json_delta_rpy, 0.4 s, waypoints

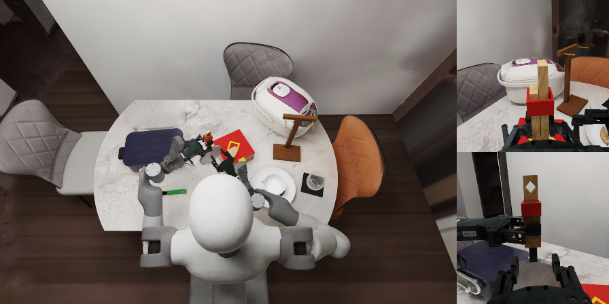R 383 42 270, 78 61 11, 62 -79 1, 46. L 437 86 303, 61 -79 -3, -79 -61 -2, 21. Camera -95 -10 1202, 47 1 -88, 0 -100 -1

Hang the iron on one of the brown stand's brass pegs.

{"right": {"position": {"x": 0.0, "y": -0.2, "z": -0.4}, "rotation": {"roll": -0.4, "pitch": -0.1, "yaw": 0.4}, "grip": 0.67}, "left": {"position": {"x": -3.0, "y": -1.7, "z": 1.8}, "rotation": {"roll": -1.5, "pitch": 0.2, "yaw": 0.5}, "grip": 0.00}}
